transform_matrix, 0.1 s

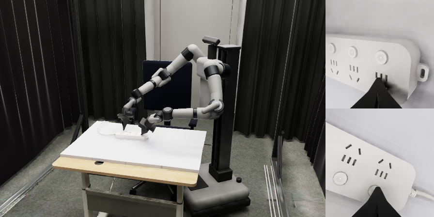R 609 11 50, 27 46 -84, 96 -9 26, 0. L 512 103 42, 33 -45 -83, -75 41 -52, 0. Camera 934 1713 816, -31 -89 -34, -94 33 0
right matrix: -0.040 0.961 0.273 0.609 0.882 -0.095 0.462 0.011 0.470 0.260 -0.844 0.050; gripper: 0.000
left matrix: -0.569 -0.752 0.332 0.512 -0.797 0.407 -0.446 0.103 0.200 -0.518 -0.831 0.042; gripper: 0.000

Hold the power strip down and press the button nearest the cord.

right matrix: -0.047 0.961 0.272 0.609 0.882 -0.087 0.463 0.011 0.469 0.262 -0.844 0.043
left matrix: -0.567 -0.761 0.315 0.510 -0.798 0.412 -0.440 0.104 0.205 -0.501 -0.841 0.038
